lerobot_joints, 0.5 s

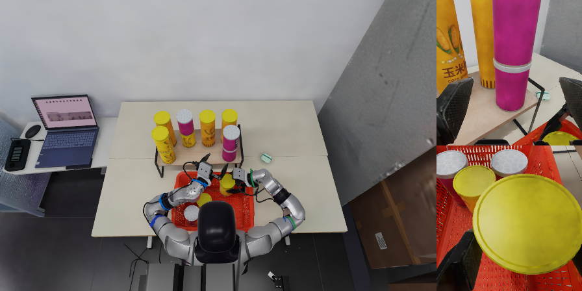R joints -53 -66 34 -15 51 34 56, 271 -52 150, 5 82 -57, 100 -6 0, 67. L joints -59 46 -29 -39 -89 34 49, 327 -6 271, 83 -56 -4, -56 -83 1, 81. Camera -129 11 1174, 50 -2 -86, -3 -100 1
{"right_j1.pos": -53.0, "right_j2.pos": -66.0, "right_j3.pos": 34.2, "right_j4.pos": -15.4, "right_j5.pos": 50.5, "right_j6.pos": 33.9, "right_j7.pos": 55.7, "right_grip.pos": 82, "left_j1.pos": -59.2, "left_j2.pos": 46.2, "left_j3.pos": -29.4, "left_j4.pos": -39.3, "left_j5.pos": -88.8, "left_j6.pos": 33.9, "left_j7.pos": 48.5, "left_grip.pos": 99}

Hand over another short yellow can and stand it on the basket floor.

{"right_j1.pos": -49.0, "right_j2.pos": -64.3, "right_j3.pos": 36.1, "right_j4.pos": -15.8, "right_j5.pos": 47.7, "right_j6.pos": 30.5, "right_j7.pos": 53.8, "right_grip.pos": 66, "left_j1.pos": -66.7, "left_j2.pos": 37.3, "left_j3.pos": -35.1, "left_j4.pos": -31.1, "left_j5.pos": -83.9, "left_j6.pos": 34.4, "left_j7.pos": 53.8, "left_grip.pos": 100}
